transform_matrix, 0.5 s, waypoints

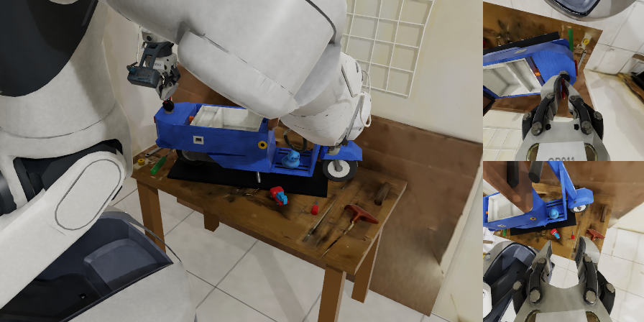R 394 -301 238, 59 50 -64, 52 -84 -18, 45. L 292 121 208, -1 -3 -100, -48 88 -2, 4. Camera -219 -780 684, 54 64 -55, 76 -65 0
right matrix: 0.624 0.517 0.586 0.394 0.224 -0.837 0.500 -0.301 0.749 -0.181 -0.638 0.238; gripper: 0.045
left matrix: -0.878 -0.478 -0.015 0.292 -0.478 0.878 -0.025 0.121 0.025 -0.015 -1.000 0.208; gripper: 0.004

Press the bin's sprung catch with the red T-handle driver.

right matrix: 0.820 0.364 0.442 0.409 0.261 -0.925 0.278 -0.329 0.510 -0.112 -0.853 0.180
left matrix: -0.792 -0.611 -0.008 0.293 -0.610 0.792 -0.026 0.120 0.022 -0.016 -1.000 0.208; gripper: 0.000
